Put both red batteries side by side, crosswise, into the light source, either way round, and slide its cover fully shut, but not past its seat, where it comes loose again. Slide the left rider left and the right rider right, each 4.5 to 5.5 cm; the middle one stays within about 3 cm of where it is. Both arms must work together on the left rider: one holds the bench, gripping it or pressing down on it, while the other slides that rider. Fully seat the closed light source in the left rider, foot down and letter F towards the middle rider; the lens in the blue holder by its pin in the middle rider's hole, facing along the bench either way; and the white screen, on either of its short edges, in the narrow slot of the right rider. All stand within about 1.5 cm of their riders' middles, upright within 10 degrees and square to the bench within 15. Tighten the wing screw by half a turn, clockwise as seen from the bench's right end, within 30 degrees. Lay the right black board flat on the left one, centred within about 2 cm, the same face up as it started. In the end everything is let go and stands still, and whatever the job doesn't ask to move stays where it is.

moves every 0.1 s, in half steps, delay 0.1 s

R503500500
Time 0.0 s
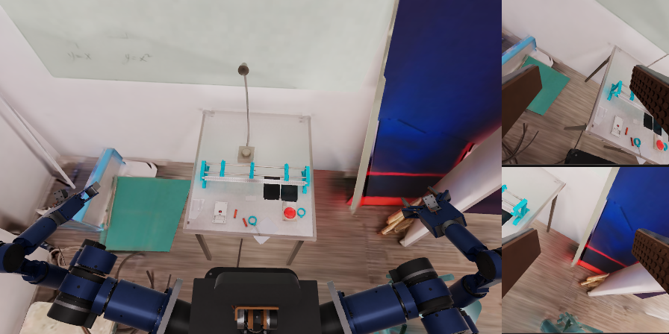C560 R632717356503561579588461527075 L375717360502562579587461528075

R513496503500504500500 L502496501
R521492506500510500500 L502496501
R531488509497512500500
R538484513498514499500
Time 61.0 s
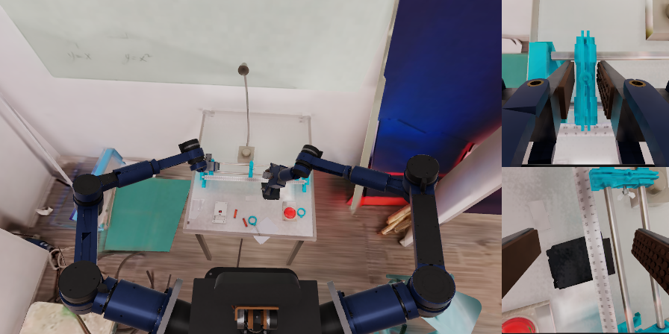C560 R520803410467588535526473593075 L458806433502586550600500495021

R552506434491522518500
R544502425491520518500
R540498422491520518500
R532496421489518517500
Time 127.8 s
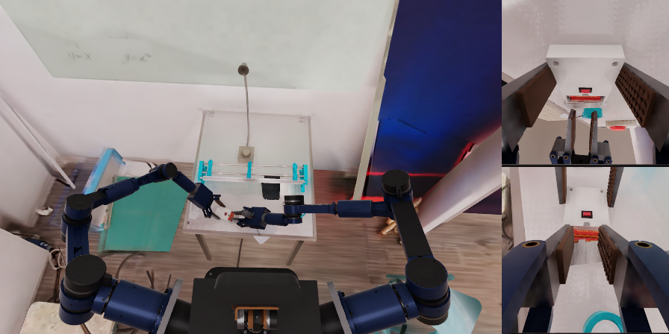C560 R485822377432567531535493593022 L471829382555580478535501594054

R498502499
R498504499
R498504499
hold
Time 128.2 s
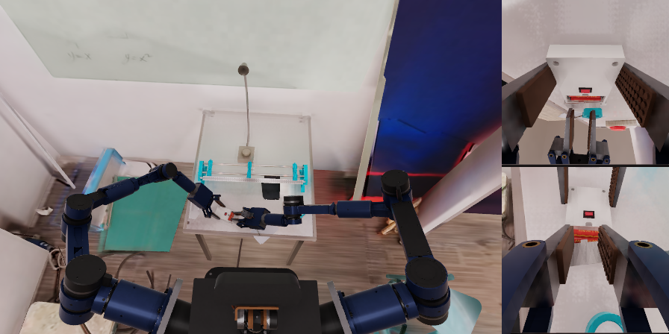C560 R485823376432567531535493593022 L471829382555580478535501594054

R500502500
R500504500
R500504500
R500504500
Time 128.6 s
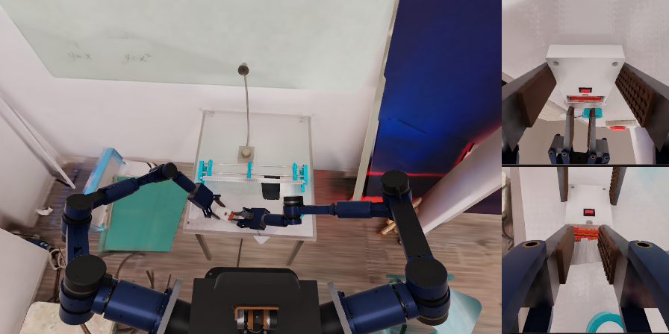C560 R485823376432567531535493593022 L471829382555580478535501594054

R500504500
R500504500
R500500500
hold
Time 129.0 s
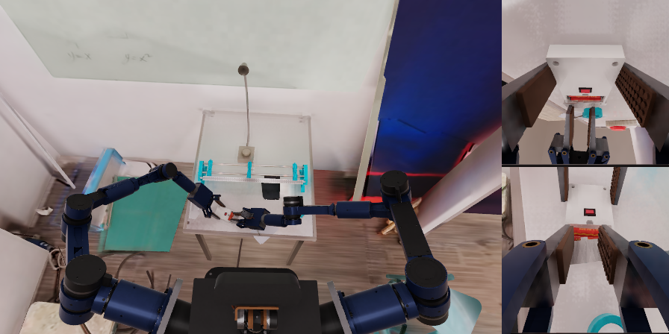C560 R484824376432566531535493593022 L471829382555580478535501594054

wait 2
R502500501
R502500504
R502500507
R502500504
R502500504
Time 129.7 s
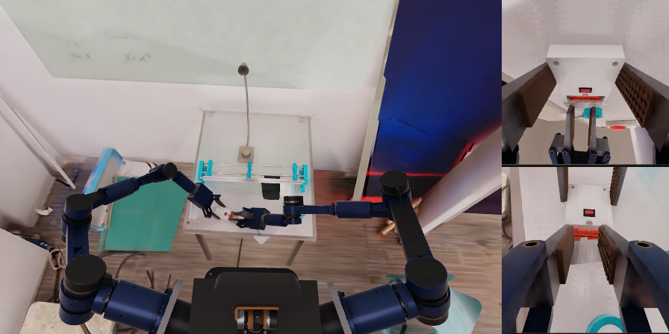C560 R484824377432566530535493593022 L471829382555580478535501594054

R502500504
hold
hold
hold
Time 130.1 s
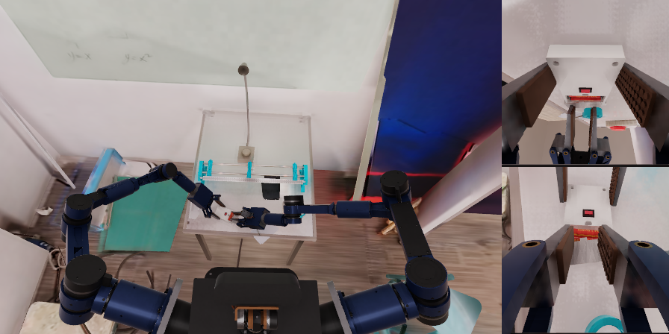C560 R484824377432566530535493594022 L471829382555580478535501594054

hold
hold
R498500499
R500500500
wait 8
R500500503
R501500506
R502500504
R502500504
hold
